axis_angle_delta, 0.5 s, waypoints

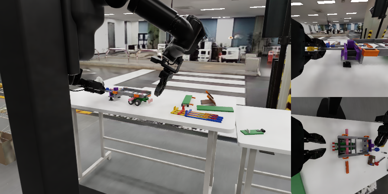R 447 -219 85, 5 41 -91, 99 -13 0, 19. L 501 221 51, 90 -11 -42, -42 5 -91, 11. Camera -728 -628 412, 89 37 -27, 39 -92 0

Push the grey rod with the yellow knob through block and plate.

right position: 0.0 0.0 0.0; rotation: -0.80 0.33 -0.51 0.1; gripper: 2.0
left position: -0.1 -0.9 0.0; rotation: -0.85 -0.18 -0.49 0.3; gripper: 0.0
